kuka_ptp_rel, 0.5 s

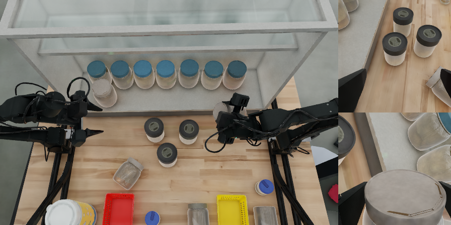R joints 8 65 48 -44 45 1, 88 -196 198, 65 45 -61, 75 -28 60, 74. L joints 6 36 49 -52 -3 -3, 28 247 261, 13 -77 -62, -99 -17 0, 79. Camera -300 -21 1051, 41 3 -91, 1 -100 -2

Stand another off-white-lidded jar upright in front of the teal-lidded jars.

R: PTP_REL {A1 -8.23, A2 -10.49, A3 -17.15, A4 37.21, A5 11.91, A6 1.95}
R: GRIP(33.4)
L: GRIP(79.8)
